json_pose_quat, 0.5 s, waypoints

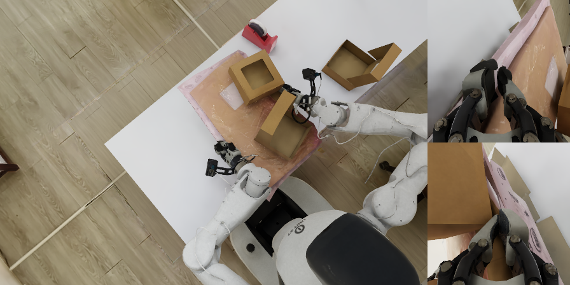R 499 -354 152, 86 14 -49, -33 -56 -76, 0. L 499 -19 152, 84 -3 -54, 44 -55 71, 0. Camera 422 77 1420, 8 -6 -100, -67 -74 0
{"right": {"position": [0.499, -0.354, 0.152], "rotation": [0.287, -0.779, 0.368, -0.418], "gripper": 0.000}, "left": {"position": [0.499, -0.019, 0.152], "rotation": [0.237, 0.776, 0.411, 0.416], "gripper": 0.000}}

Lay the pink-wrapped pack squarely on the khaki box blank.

{"right": {"position": [0.499, -0.363, 0.158], "rotation": [0.327, -0.782, 0.337, -0.409]}, "left": {"position": [0.479, -0.092, 0.157], "rotation": [0.266, 0.776, 0.410, 0.399]}}
